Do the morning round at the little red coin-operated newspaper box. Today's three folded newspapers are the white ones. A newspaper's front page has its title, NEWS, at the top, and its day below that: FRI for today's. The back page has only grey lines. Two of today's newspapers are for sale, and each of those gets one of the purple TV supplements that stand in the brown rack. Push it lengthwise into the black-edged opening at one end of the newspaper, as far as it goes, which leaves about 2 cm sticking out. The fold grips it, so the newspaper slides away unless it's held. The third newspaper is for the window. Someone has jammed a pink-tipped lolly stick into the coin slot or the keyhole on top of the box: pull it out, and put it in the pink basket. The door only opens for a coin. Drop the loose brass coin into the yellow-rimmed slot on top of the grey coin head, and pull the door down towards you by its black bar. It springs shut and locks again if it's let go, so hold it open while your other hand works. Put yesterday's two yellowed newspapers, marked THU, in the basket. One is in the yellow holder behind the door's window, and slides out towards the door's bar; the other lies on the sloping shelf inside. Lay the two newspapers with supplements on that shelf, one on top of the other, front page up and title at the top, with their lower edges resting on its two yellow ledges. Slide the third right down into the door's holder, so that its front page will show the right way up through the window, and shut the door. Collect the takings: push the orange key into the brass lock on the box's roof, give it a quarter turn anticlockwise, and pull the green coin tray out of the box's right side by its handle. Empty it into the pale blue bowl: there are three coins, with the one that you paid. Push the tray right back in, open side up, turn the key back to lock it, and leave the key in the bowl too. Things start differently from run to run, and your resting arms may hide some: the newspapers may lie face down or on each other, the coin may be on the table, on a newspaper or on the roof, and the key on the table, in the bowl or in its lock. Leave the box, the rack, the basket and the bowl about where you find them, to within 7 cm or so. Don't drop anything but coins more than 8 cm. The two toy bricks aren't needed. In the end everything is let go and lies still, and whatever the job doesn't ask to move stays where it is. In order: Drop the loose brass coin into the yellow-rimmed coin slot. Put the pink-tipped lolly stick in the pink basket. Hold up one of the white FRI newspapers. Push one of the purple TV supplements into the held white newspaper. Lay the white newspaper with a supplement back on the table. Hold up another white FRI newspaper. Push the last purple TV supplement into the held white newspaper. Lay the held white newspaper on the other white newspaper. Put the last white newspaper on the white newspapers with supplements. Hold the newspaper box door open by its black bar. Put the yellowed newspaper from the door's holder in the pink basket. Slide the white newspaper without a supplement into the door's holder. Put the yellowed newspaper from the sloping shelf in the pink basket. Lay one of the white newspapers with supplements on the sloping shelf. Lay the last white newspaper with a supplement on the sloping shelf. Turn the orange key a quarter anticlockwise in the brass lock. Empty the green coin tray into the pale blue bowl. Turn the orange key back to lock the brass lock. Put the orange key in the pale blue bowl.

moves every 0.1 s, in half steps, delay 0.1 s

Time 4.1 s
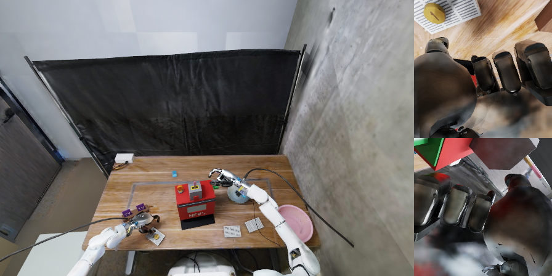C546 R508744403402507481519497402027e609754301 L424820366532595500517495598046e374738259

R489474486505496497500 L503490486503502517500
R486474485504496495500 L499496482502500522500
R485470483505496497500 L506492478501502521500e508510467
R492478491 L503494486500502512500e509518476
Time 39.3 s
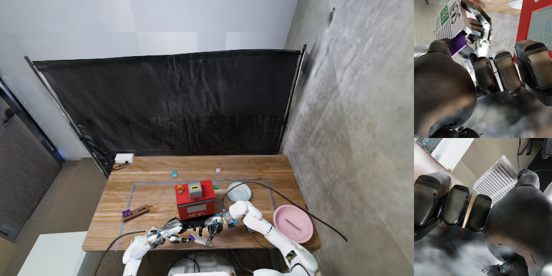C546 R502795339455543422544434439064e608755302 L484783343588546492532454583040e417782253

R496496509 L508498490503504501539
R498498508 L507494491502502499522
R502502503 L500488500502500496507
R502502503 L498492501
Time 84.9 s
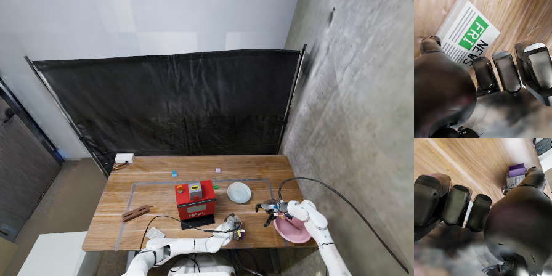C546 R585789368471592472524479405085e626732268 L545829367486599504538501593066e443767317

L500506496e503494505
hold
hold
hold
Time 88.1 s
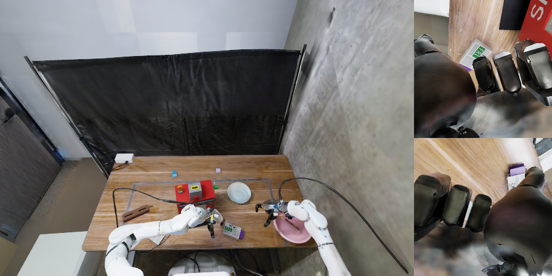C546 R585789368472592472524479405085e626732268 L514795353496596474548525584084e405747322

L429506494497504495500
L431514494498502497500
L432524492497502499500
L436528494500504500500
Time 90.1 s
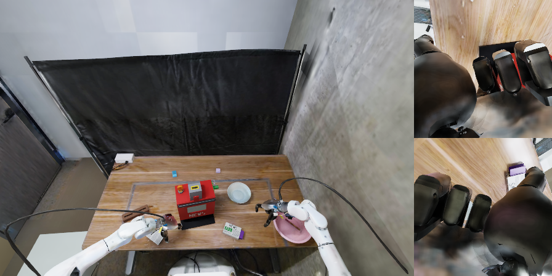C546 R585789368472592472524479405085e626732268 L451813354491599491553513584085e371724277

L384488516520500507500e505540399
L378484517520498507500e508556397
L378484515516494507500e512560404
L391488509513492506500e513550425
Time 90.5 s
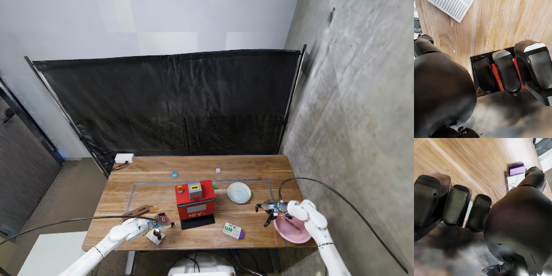C546 R585789368472592472524479405085e626732268 L438811357488599501555506583085e372730266

L443492506505494501500
L477492504504498500500
L476494507e508524486
L477496504503500501500e509528488
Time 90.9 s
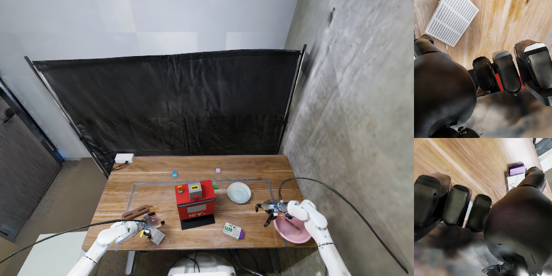C546 R585789368472592472524479405085e626732268 L426810358486599505552503585085e373736257

L480492510505500501500
L483490510
L484492508
L484496505503500501500
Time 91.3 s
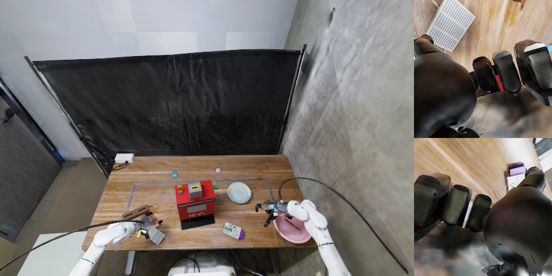C546 R585789368472592472524479405085e626732268 L423809359485599507552502586085e374739255

L484496505505500501500e504512491
L489498502
L497498502
hold
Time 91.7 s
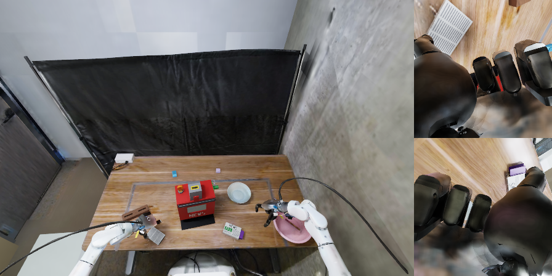C546 R585789368472592472524479405085e626732268 L421809359485598509552500586085e375741254

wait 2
L498526501
L500554500
L503568498
L503564498
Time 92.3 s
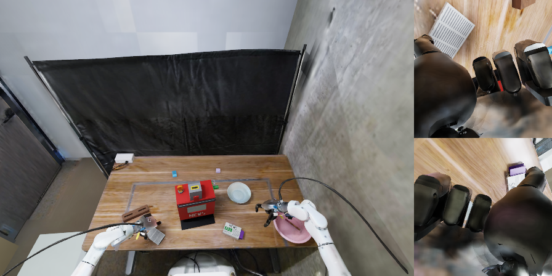C546 R585789368472592472524479405085e626732268 L420816360484598510552500585085e376742254

L503540501
L503534501
L502534503
L502536499
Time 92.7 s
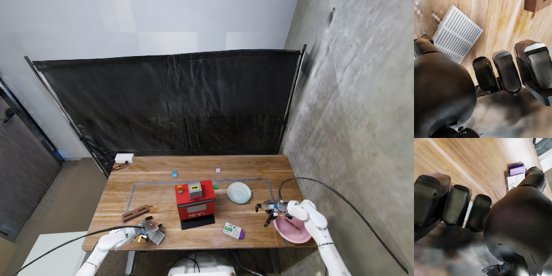C546 R585789368472592472524479405085e626732268 L421825359484598509552500585085e377745255

L503528501
L502522503
L500516504
L499514503
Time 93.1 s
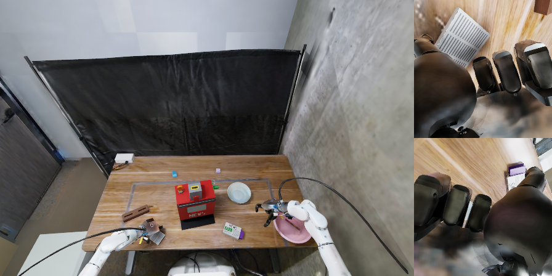C546 R585789368472592472524479405085e626732268 L421831359485598509552500585085e378747255

L499514503
L499514503
L499514503
L500508504
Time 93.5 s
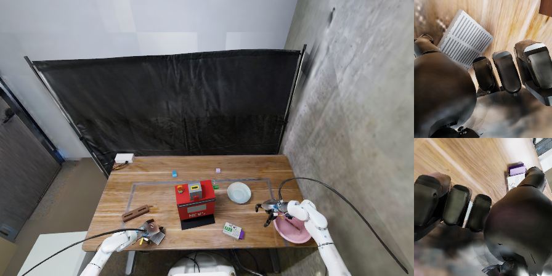C546 R585789368472592472524479405085e626732268 L421834359485598509552500585085e378748255

hold
L500498504
hold
hold
L499498503500500500460
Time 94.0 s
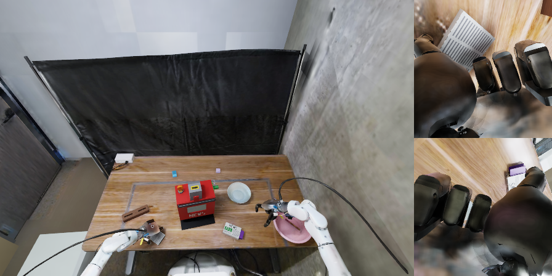C546 R585789368472592472524479405085e626732268 L421834359485598509552500585085e378748256

L500500500500500500460
L500500500500500500460
L500500500500500500460
L499500498500500500460
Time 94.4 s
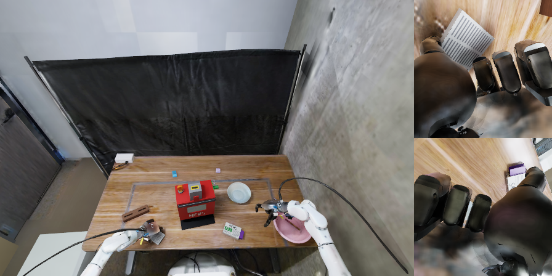C546 R585789368472592472524479405085e626732268 L421834360485598509552500585065e378748256

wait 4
L500472500
L500444500
L508430502
L513432499
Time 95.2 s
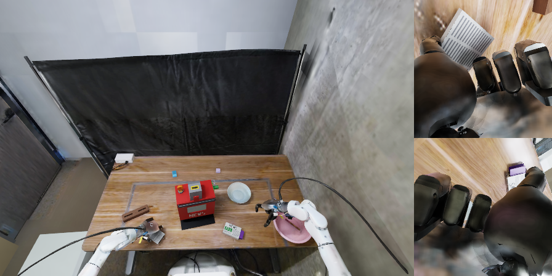C546 R585789368472592472524479405085e626732268 L421827359485599509551500586065e377746255

L538454494502500499490
L556476492504500500490
L572490487503500498490
L576492487502500496490
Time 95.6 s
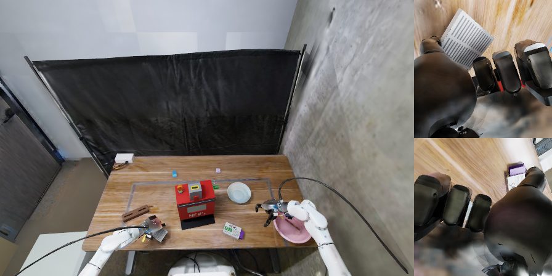C546 R585789368472592472524479405085e626732268 L429819359485598511551498586065e377746253

L577492489
L576490494505500497490
L577490496505500497490
L578492493
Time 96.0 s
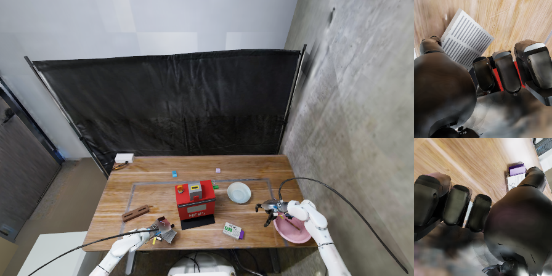C546 R585789368472592472524479405085e626732268 L443818357486598513550496587065e380751253

L577490496503500498490
L579490499
L582490497502500496490
L580490501
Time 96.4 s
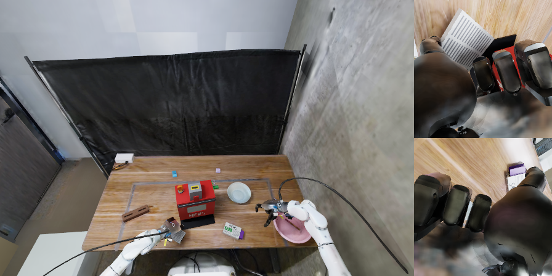C546 R585789368472592472524479405085e626732268 L456817357486598514549494587065e384757256

L580490501502500496490
L579490504
L581490503502502496490
L580490506
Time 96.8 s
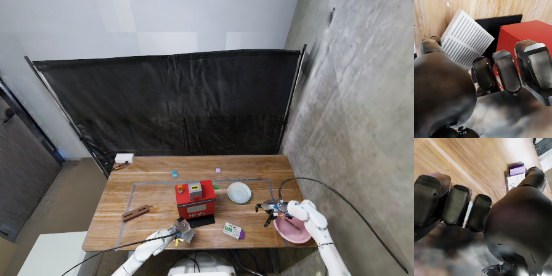C546 R585789368472592472524479405085e626732268 L471816357487598516548492587065e391766261

L580492506501500497490
L581492507
L580494508501498497490
L578494509
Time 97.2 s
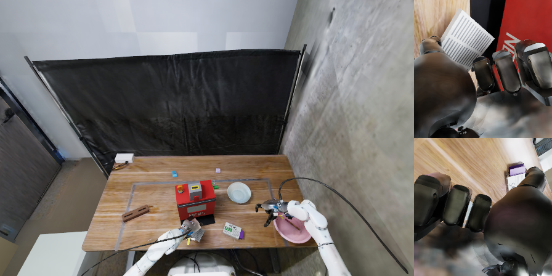C546 R585789368472592472524479405085e626732268 L485815359488598517547491588065e401775267

L579496507e555528542
L577496508499500498490
L576496510
L578496509497498499490
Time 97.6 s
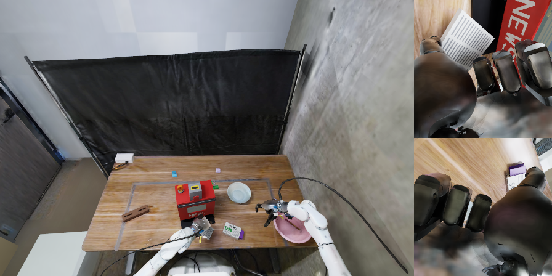C546 R585789368472592472524479405085e626732268 L499814361488598516545491589065e413781273

L576498510
L576498510498500501490
L574500511497498502490
L576498510
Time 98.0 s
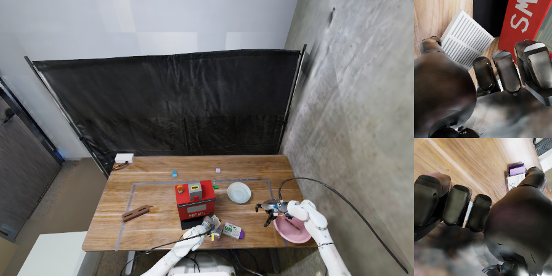C546 R585789368472592472524479405085e626732268 L513814363487598515544492590065e427784280

L576500510496498500490
L573502510494498501490
L573500510495498503490
L573500510495498503490
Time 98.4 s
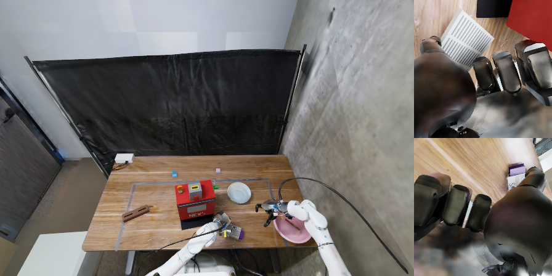C546 R585789368472592472524479405085e626732268 L528814365486598511542496591065e441784286

L571508506493498504490
L564514506493498504490
L539512502
L517522501
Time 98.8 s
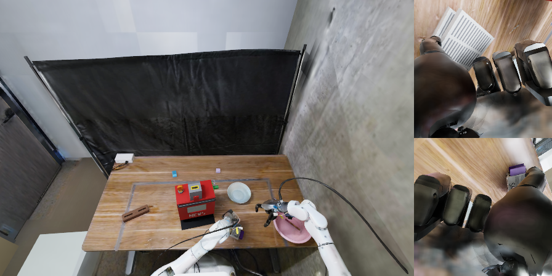C546 R585789368472592472524479405085e626732268 L541816366484599506540500592065e453782290

L505532501
L503534498
L501532497
L501522497
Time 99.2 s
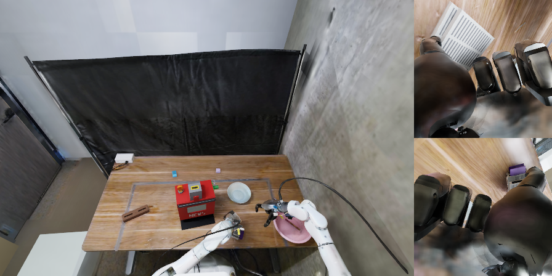C546 R585789368472592472524479405085e626732268 L542821367484599507540500592065e454781290

L499518498
L501518497
L499518498
L501518497
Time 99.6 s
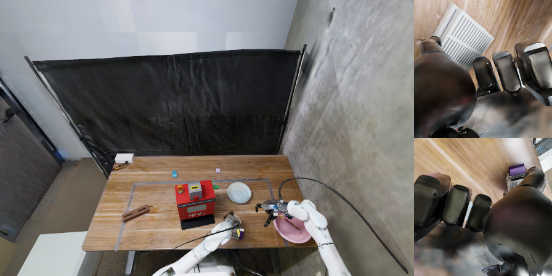C546 R585789368472592472524479405085e626732268 L542824367484599507540500592065e454782289

L499518498
L498514497
L498508497e505502490
Le507502491
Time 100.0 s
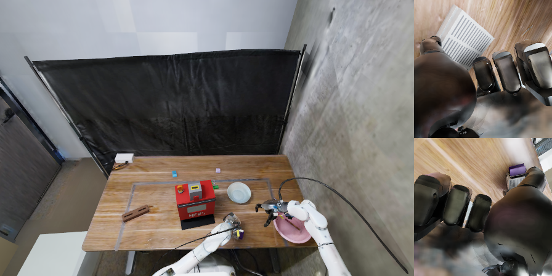C546 R585789368472592472524479405085e626732268 L542827367484598507540500592065e453782289

L502502496
hold
hold
hold
L502500499500500500526
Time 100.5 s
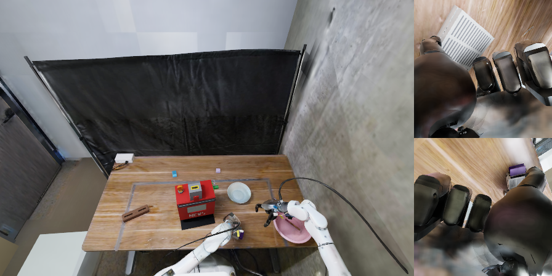C546 R585789368472592472524479405085e626732268 L542827367484598506540501592065e454782288

L500500500500500500526
L500500500500500500519
hold
hold
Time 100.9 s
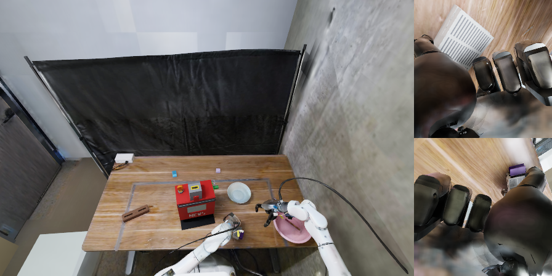C546 R585789368472592472524479405085e626732268 L542827367484598506540501592085e454782288

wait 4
L500470500
L500442500
L498424504501500497500
L489424504501498495500
